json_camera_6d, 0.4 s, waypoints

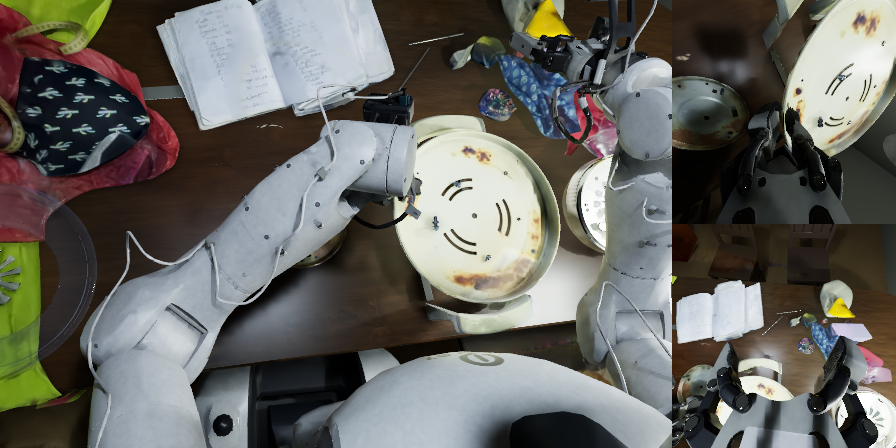R 306 -273 700, -27 -67 69, 96 -15 23, 120. L 95 -56 776, 25 6 97, 96 14 -26, 4. Camera 858, 22 -23 -95
{"right": {"position": [0.306, -0.273, 0.700], "rotation": [0.052, -0.726, -0.686, 0.961, -0.149, 0.231], "gripper": 0.120}, "left": {"position": [0.095, -0.056, 0.776], "rotation": [0.151, -0.988, 0.027, 0.956, 0.140, -0.257], "gripper": 0.004}}

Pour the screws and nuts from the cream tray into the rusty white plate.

{"right": {"position": [0.306, -0.273, 0.700], "rotation": [0.052, -0.726, -0.686, 0.961, -0.149, 0.231], "gripper": 0.120}, "left": {"position": [0.058, -0.113, 0.764], "rotation": [0.359, -0.929, -0.089, 0.890, 0.370, -0.265], "gripper": 0.000}}
